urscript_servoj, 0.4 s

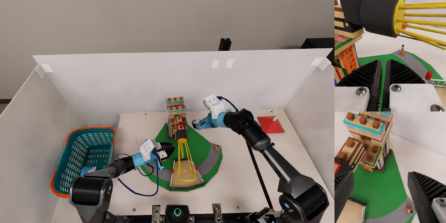R joints 24 86 -86 1 54 -1, 383 -93 269, 58 30 -75, 46 -89 1, 73. L joints -6 93 -29 69 -64 -32, 303 56 149, 42 -88 -19, -90 -44 4, 4. Camera -80 70 905, 63 0 -78, -2 -100 -1
servoj([0.4275, 1.4988, -1.5033, 0.0172, 0.9377, -0.0214]) # right
rq_move(54) # right
servoj([-0.1049, 1.6259, -0.5110, 1.2067, -1.1228, -0.5589]) # left
rq_move(243) # left

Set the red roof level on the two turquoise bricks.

servoj([0.2235, 1.4369, -1.3430, 0.1911, 0.8076, -0.2746]) # right
rq_move(52) # right
servoj([-0.1060, 1.6241, -0.5120, 1.2054, -1.1103, -0.5628]) # left
rq_move(244) # left
